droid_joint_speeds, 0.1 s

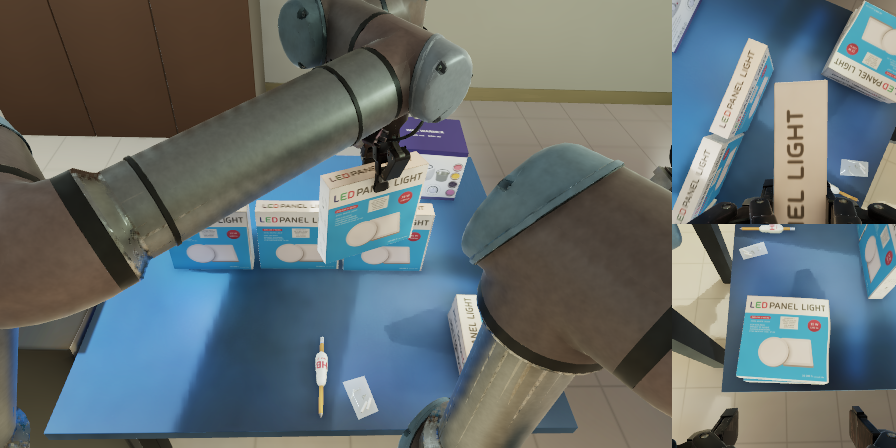R joints 35 -91 98 -82 -79 35, 386 -542 275, 0 31 -95, 100 -2 0, 87. L joints 37 -68 60 -82 -90 195, 494 -131 359, 0 1 -100, -92 -39 0, 37. Camera -116 -31 837, 72 -5 -69, -3 -100 4

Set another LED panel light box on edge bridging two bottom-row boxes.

[0.00, 0.00, 0.00, 0.00, 0.00, 0.00, 0.00, 0.48, 0.02, 0.00, 0.00, -0.01, 0.98, 0.59]
